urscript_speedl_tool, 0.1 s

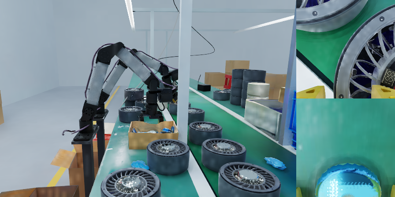R 14 356 1016, -2 100 5, 100 2 7, 70. L 169 296 1431, 29 91 30, 73 0 -69, 37. Camera 369, 0 19 98, 100 0 0

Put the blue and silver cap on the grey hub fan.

speedl(in_tool([0.000, 0.000, 0.000, 0.00, 0.00, 0.00]), a=5) # right
rq_move(65) # right
speedl(in_tool([0.000, 0.000, 0.000, 0.00, 0.00, 0.00]), a=5) # left
rq_move(154) # left
